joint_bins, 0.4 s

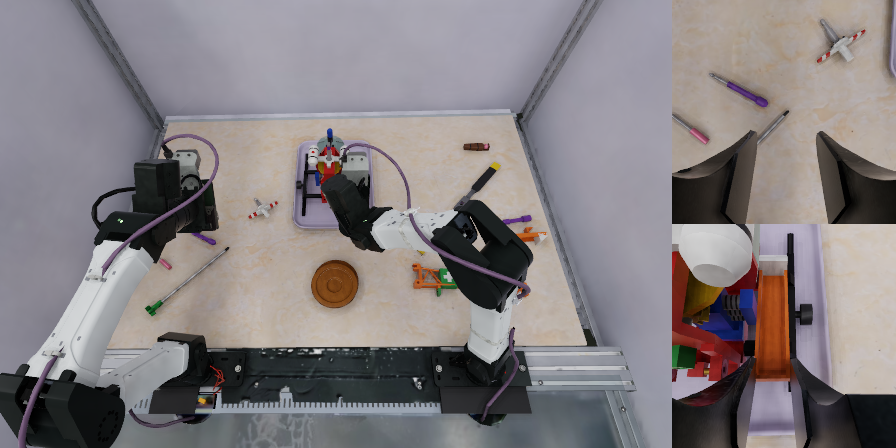R joints 45 110 62 15 41 23, 409 -35 86, 91 0 -42, -1 -100 0, 29. L joints -7 60 55 -39 -6 -5, 289 288 186, 71 2 -71, 2 -100 -1, 49. Camera -114 -18 855, 49 2 -87, 0 -100 -2

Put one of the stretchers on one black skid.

126 130 131 128 127 127 0 128 128 128 128 128 128 143
